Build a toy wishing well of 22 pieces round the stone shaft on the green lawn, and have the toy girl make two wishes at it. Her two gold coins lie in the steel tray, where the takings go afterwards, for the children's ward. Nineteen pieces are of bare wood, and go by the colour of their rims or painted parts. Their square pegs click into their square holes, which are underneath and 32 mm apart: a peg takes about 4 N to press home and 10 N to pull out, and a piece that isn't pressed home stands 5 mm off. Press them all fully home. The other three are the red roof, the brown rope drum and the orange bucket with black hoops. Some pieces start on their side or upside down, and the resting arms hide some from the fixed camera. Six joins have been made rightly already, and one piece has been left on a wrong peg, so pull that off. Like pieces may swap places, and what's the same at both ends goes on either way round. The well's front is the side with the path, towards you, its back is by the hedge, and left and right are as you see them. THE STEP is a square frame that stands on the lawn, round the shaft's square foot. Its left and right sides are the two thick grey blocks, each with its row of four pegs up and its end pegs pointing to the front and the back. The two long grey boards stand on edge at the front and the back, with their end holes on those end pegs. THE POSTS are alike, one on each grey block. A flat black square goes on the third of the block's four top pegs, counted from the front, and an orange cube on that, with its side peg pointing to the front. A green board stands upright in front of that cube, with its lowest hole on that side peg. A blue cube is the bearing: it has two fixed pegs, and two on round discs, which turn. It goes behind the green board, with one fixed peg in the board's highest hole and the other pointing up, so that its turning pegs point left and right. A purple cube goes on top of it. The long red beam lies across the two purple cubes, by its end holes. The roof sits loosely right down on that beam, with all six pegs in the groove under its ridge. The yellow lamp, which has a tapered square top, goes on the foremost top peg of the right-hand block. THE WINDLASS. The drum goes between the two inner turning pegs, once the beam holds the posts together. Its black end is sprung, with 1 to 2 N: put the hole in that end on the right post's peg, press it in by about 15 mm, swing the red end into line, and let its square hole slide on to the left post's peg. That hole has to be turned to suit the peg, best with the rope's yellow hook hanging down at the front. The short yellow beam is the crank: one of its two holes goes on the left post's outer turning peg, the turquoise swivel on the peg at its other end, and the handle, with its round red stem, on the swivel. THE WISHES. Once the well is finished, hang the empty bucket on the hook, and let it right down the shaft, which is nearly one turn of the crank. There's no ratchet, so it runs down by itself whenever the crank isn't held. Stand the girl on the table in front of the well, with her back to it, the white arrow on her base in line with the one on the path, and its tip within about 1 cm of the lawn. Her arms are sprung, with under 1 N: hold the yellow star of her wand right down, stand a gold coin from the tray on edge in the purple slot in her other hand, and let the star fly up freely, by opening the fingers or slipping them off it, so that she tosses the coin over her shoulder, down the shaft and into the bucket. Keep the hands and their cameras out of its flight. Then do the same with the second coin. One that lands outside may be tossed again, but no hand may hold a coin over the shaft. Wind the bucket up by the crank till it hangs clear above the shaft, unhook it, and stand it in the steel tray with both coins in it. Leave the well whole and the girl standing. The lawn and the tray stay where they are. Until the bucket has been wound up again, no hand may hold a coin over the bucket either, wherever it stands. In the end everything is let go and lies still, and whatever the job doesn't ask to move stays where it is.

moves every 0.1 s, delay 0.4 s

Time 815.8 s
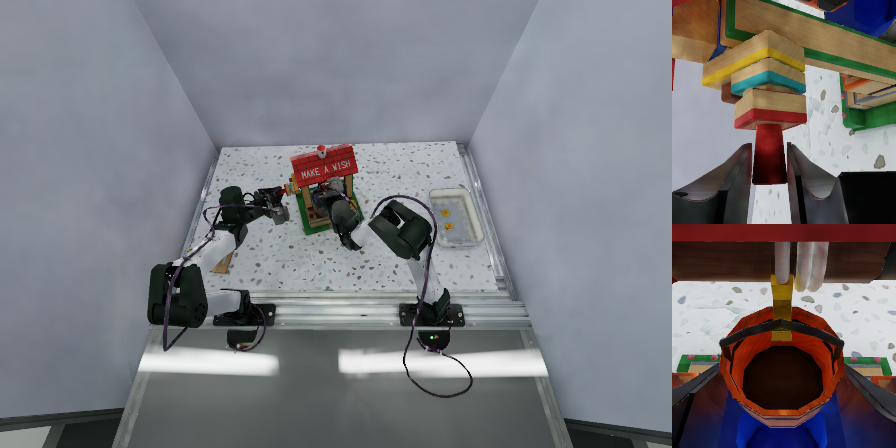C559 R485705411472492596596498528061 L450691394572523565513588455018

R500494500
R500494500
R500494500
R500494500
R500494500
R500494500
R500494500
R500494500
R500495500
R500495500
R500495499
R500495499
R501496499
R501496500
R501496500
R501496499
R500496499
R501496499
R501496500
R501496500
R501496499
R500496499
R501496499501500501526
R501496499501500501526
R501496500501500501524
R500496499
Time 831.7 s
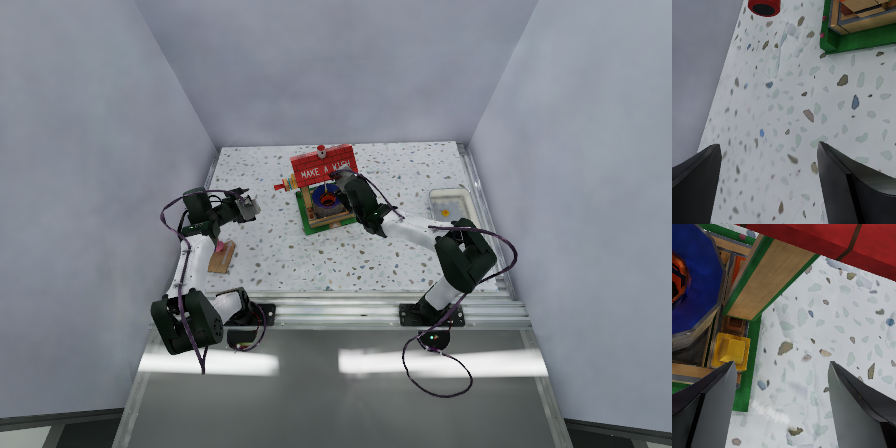C559 R515697398483542589583458536053 L425687385558535573536569438054

R584524480452510488500 L447516456465457484500
R584527477450512493500 L451514453466458484500
R581527472450514499500 L456511453470460485500
R578525467452515504500 L461509456474463487500
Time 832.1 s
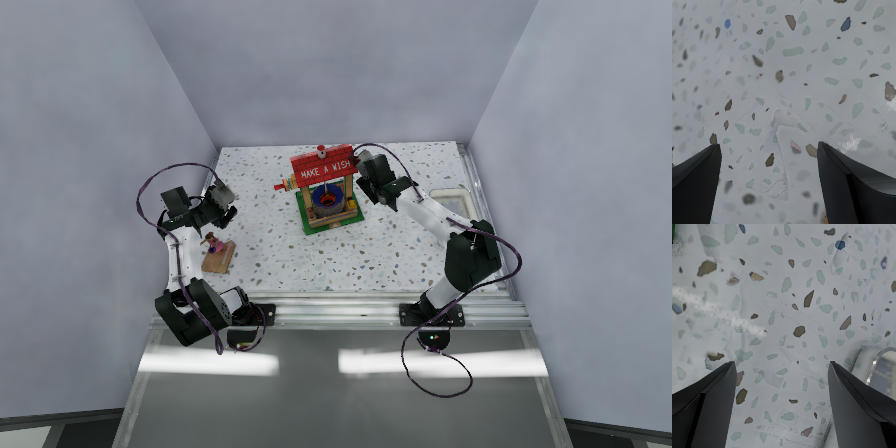C559 R538694400500567574579455541053 L406691380537552577569540440054

R574526463456517510500 L468510464480469491500
R570526461459518513500 L472511472484474495500
R562532466467517514500 L483515483489484498500
R553537471474515514500 L490518491492491500500
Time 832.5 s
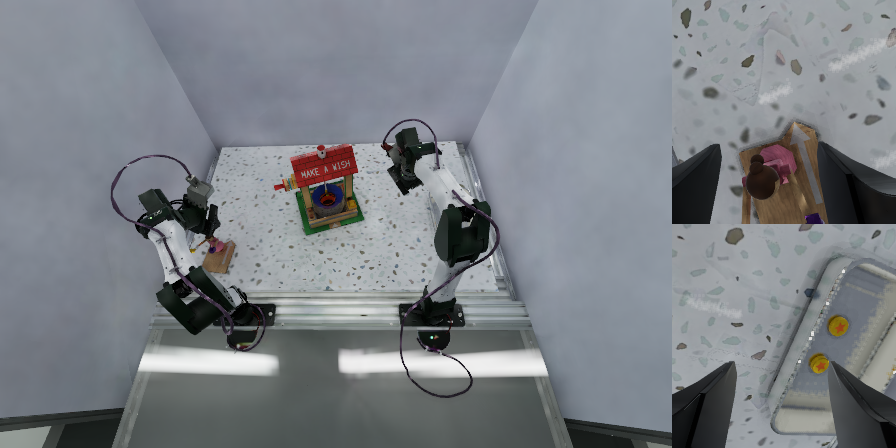C559 R566699401515590541586468540053 L392693371518569570592513463054

R535541476482509511500 L494515494494495501500
R521542482488505508500 L495513495495496501500
R504534483491500506500 L493507495496496502500
R495531480491498505500 L492505496496497503500
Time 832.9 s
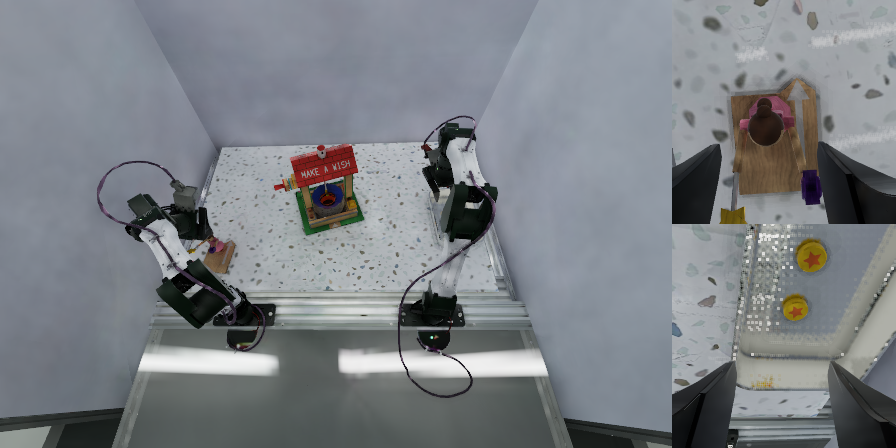C559 R592708396510599507596488524053 L386696365510576565598502482054

R494522483492498504500 L493506495496497503500
R495513487494498503500 L493506495496497503500
R496505492496498502500 L493505495496497503500
R496504492496498502500 L493505494496497503500
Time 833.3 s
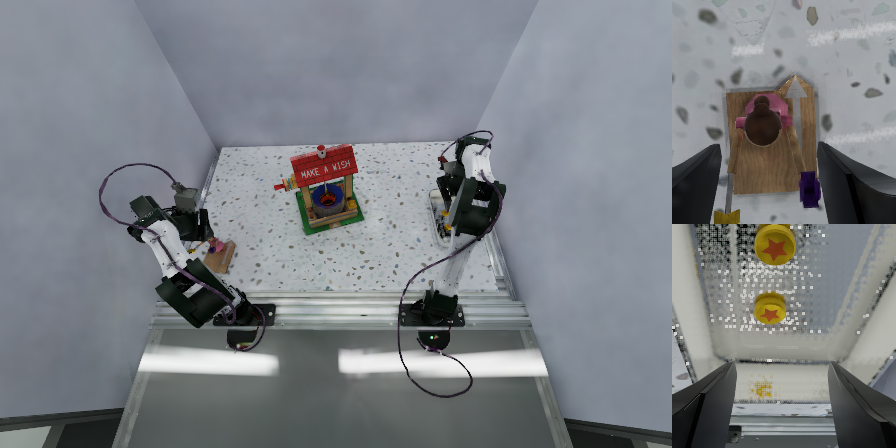C559 R600719391504600497599496515053 L386698365510576564599501483054

R496504490495498502500 L494505494496497502500
R496503489494498502500 L494506494496497502500
R496503489494498502500 L494505495496497503500
R496503489494498502500 L494505495496497503500
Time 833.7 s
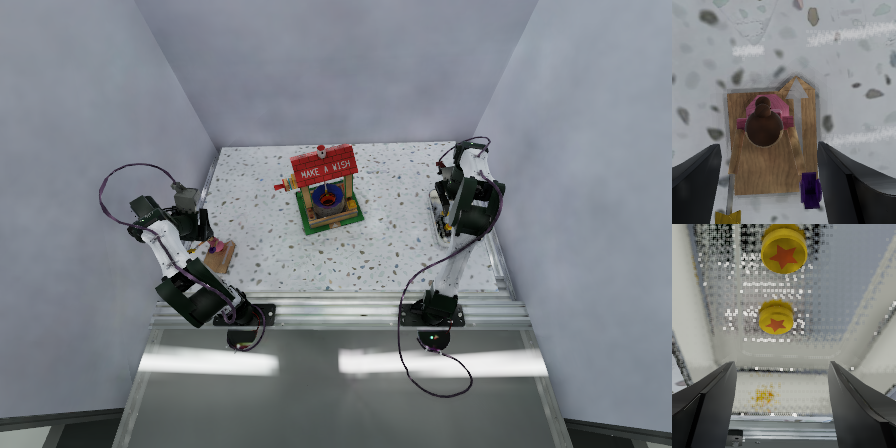C559 R600722390503600495599497515053 L386699365510576564599501483054

R496503489494498502500 L494505495496497503500
R496503489494498502500 L494506494496497502500
R496503489494498502500 L494506494496497502500
R496503489494498502500 L494506494496497502500
R497503490495498502500 L495505495496497502500
R497503492496499502500 L495505495496497502500
R498503495497499502500 L495505495496497502500
R498502497 L495505495496498502500
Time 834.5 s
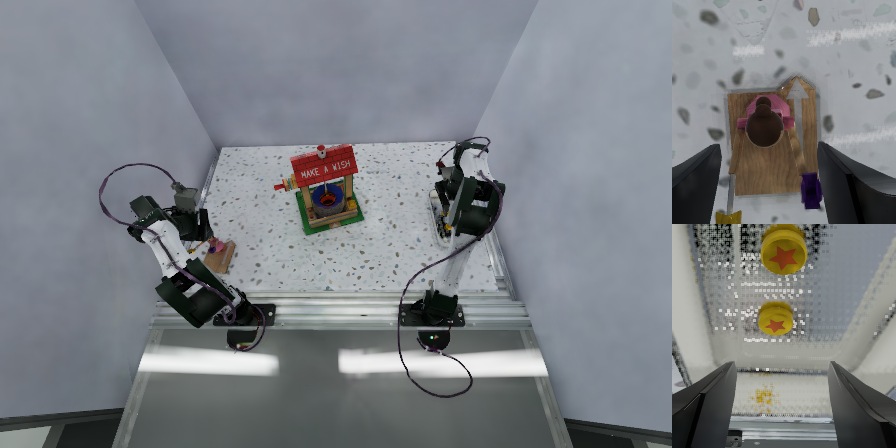C559 R600722389503600495599498516053 L386699365510576564599501483054

R498502498 L495504496496498502500
R499501498 L496504496497498502500
L496504496497498502500
L496503496497498502500
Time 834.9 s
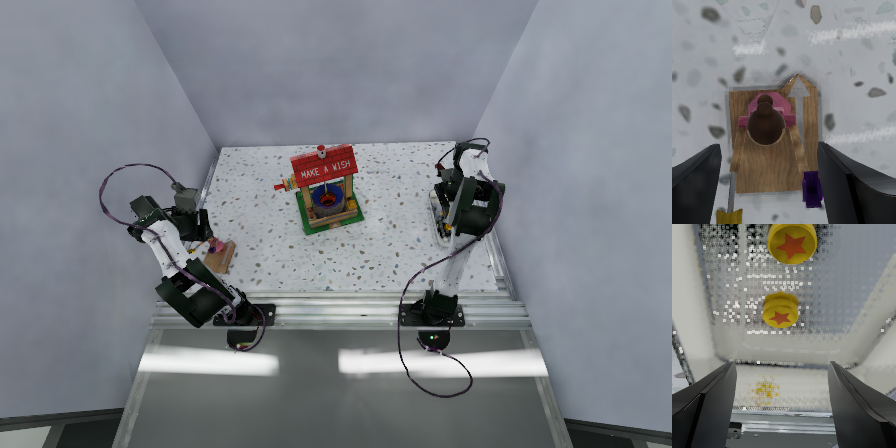C559 R599723388502600492599499517053 L385699365509577563599501484054

L496503496497498502500
L495503496497498502500
L495503496497498502500
L495503496497498502500
L496503496497498502500
L496503496497498502500
L496503496497498502500
L496503496497498502500
L496503496497498502500
L496503496498498501500
L497502497
L498502497
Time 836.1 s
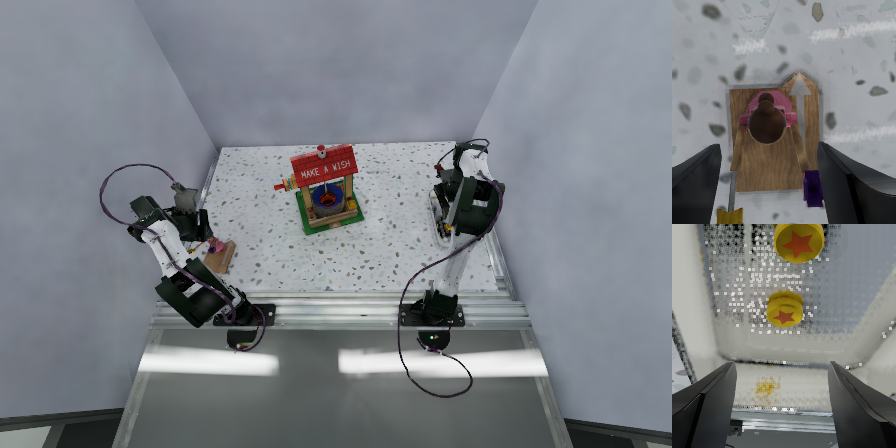C559 R599723387501600491598501517053 L385699365509577563599502484054

L499502498
L495508500498497502500
L490513503498496504500
L490520505498496504500
L492522507499497503500
L495522508499498503500
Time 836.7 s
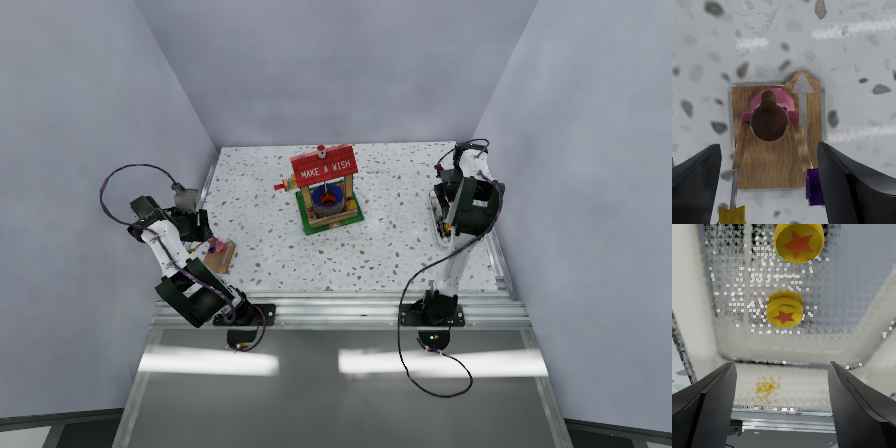C559 R599723387501600491598501517053 L385699364508578562599502485054

L497520508
L497516506499499502500
L497514505
L498511503499499501500
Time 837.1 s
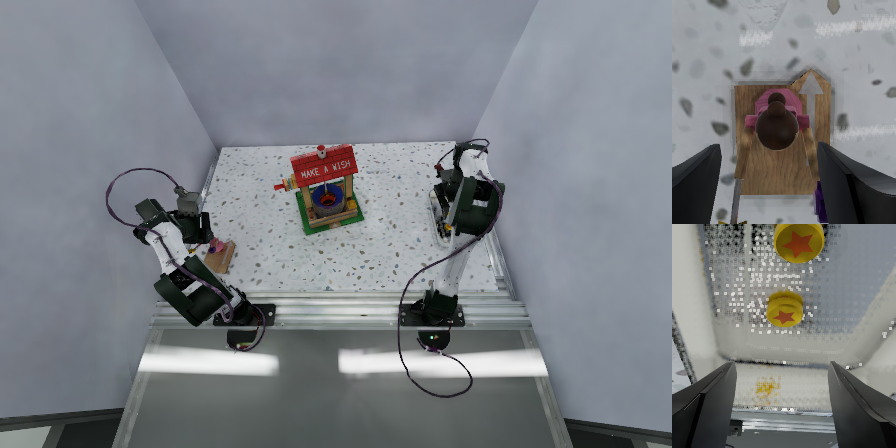C559 R599723387501600491598501517053 L384705365505579561599503488054

L500510501498500501500
L500506500
L498502501499500501500
L498501500
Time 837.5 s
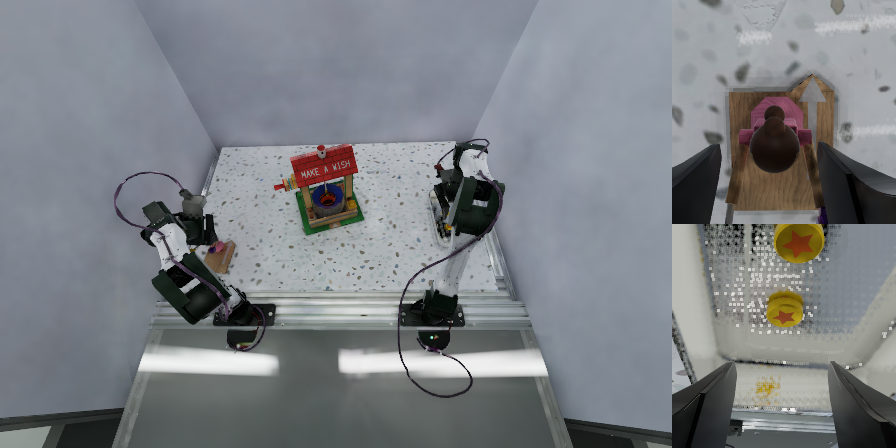C559 R599723387501600491598501517053 L384711366505579561599503488054

L498501500
L498501500
L498501500
L498501500
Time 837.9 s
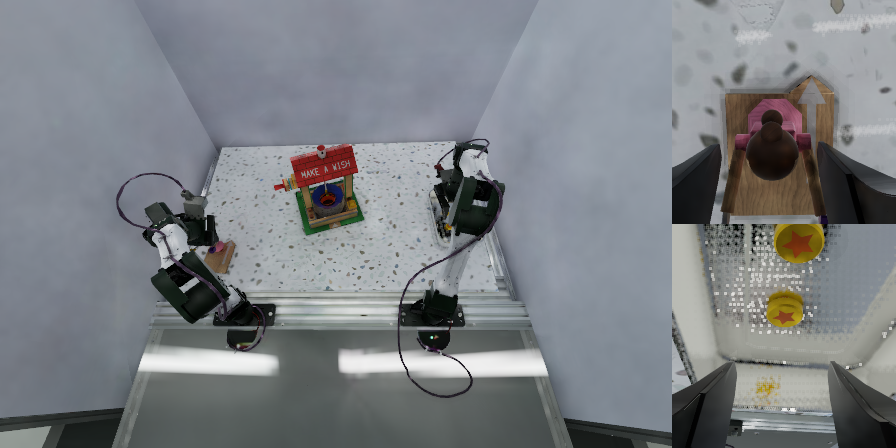C559 R599723387501600491598501517053 L384712366506579560599502488054

L498501500
L498501500
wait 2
L502498502502501501500
L504495503503502502500
L504495503503502502500
L504496502503502502500
L501496500502501501500
L500498499501500500500
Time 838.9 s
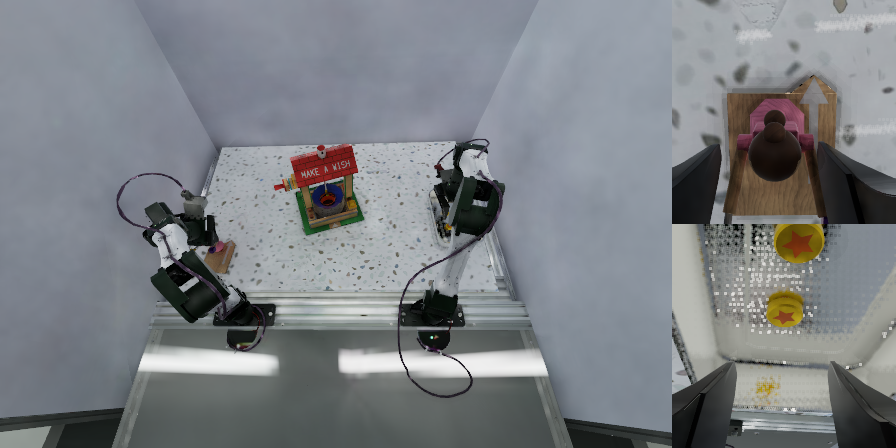C559 R599723387501600491598501517053 L384712367505580560599503488054

L500497500
L500497500
L501497500
L500497500
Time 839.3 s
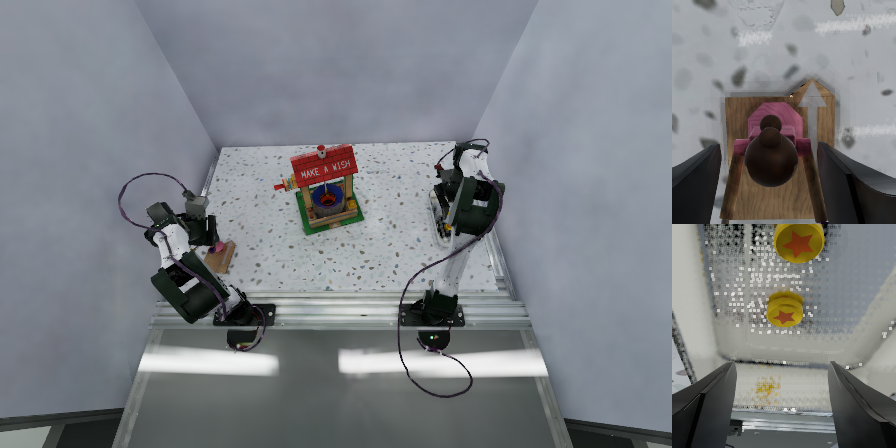C559 R599723387501600491598501517053 L384713367506579561599503487054

L500497500
L500497500
L500497500
L500497500
L500497500
L501497500
L501497500
L501497500
L501497500
L501497500
L502497500
L502497500
L502497500
L501497500
L501497500
L502498500
L502498500
L502498500
L501498500
L502498500
L502499500
L502499500
L501499500
L501498500
L502498500
L502498500
L502498500
L501498500
L502498500
L501499500
L502498500
L501498500500500500460
L502498500500501500460
L500498500500500500460
L500499500500500500472
L500499500500500500471
L500499500500500500471
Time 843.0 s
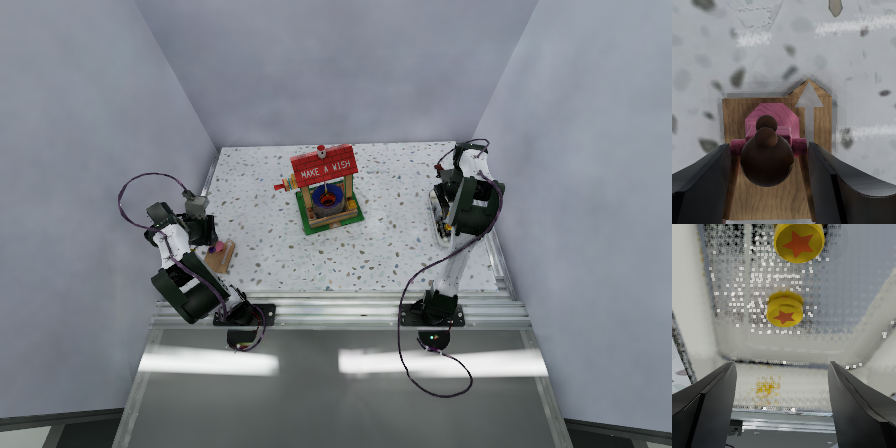C559 R599723387501600491598501517053 L385712367506579561599503487036

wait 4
L502488495498497498490
L503476490496494496490
L518466489488487493490
L531457492482481491490
L549456500481478494490
L563460504481475496490
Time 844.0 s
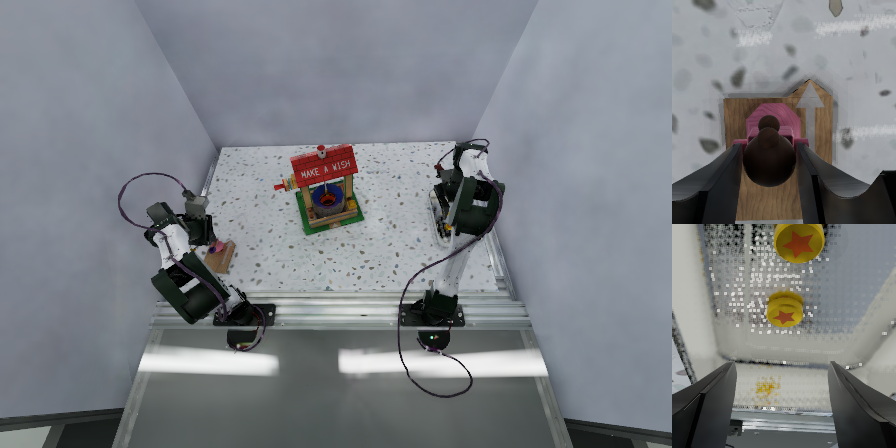C559 R599723387501600491598501517053 L385712366506580560599502487029

L568470499483473500490
L567474494485471504490
L562476495492471508490
L558476499497470511490
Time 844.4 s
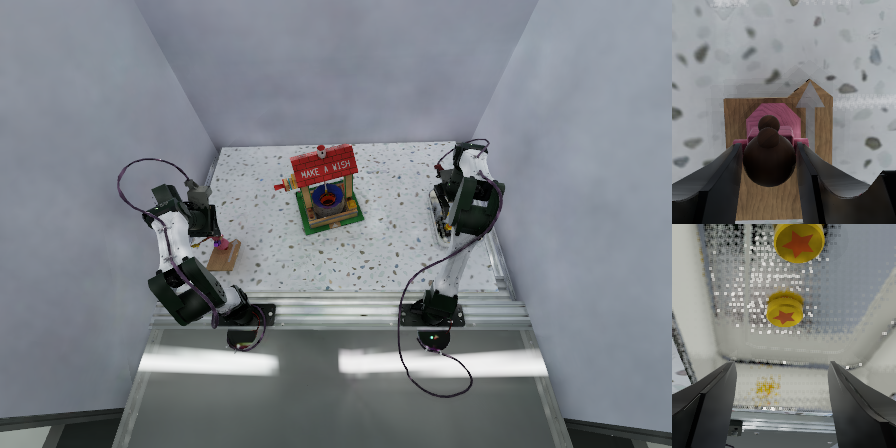C559 R599723387501600491598501517053 L396701367506588548600495497029

L562475508506472511490
L567474516513474511490
L576479525519478507490
L583483532523482504490
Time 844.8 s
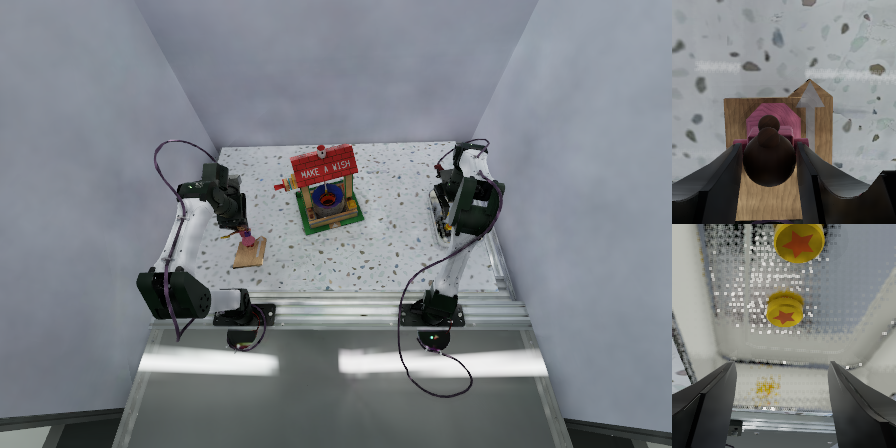C559 R599723387501600491598501517053 L422694367499593536600498509029

L586493535524485500490
L588500537524487498490
L583508532523490496490
L579513529522492494490
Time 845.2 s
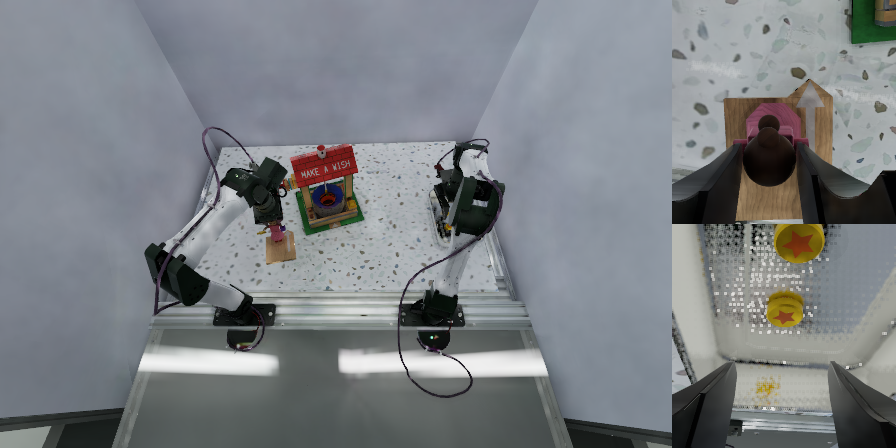C559 R599723387501600491598501517053 L449689368488591540598505519029

L558520521519494495490
L539525516515496497490
L515522512512496500490
L497523508508497505490
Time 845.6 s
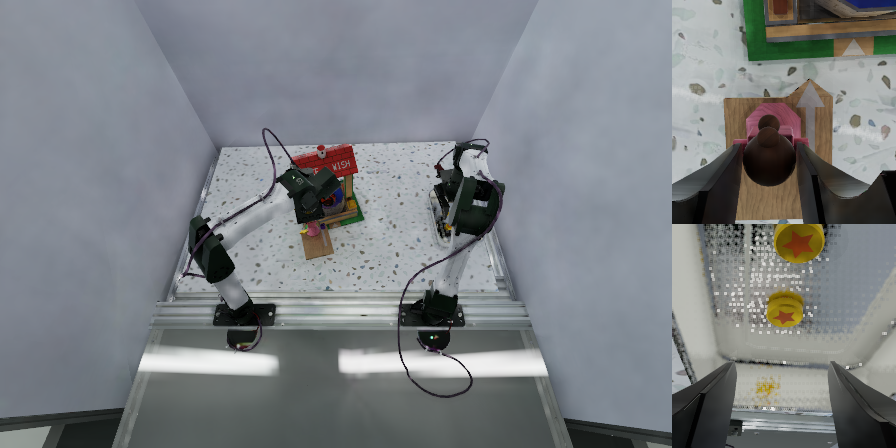C559 R599723387501600491598501517053 L478695373486585550597503522029

L491514508507497506490
L493505509508498505490
L497497512509498503490
L498495512509498502490
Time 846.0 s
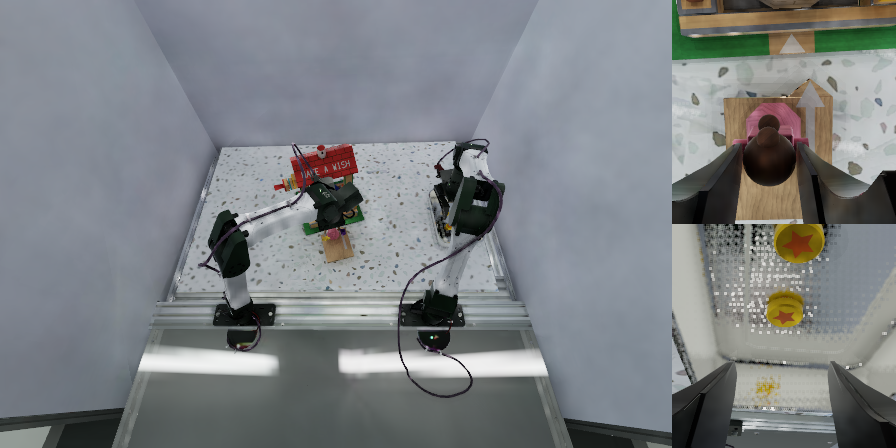C559 R599723387501600491598501517053 L490705373489583555597498523029

L498494512509498502490
L497495511508498503490
L496495511508498503490
L496495510508498503490
